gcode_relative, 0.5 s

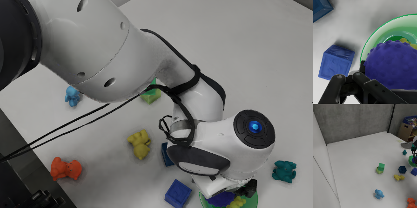R 545 -208 88, 1 -1 -100, 50 -87 1, 80. Camera 283 -246 831, 38 38 -84, 71 -70 0

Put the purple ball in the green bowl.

G91 G1 X0.0 Y-0.2 Z-0.1 A0.0 B0.0 C0.0 S40.0
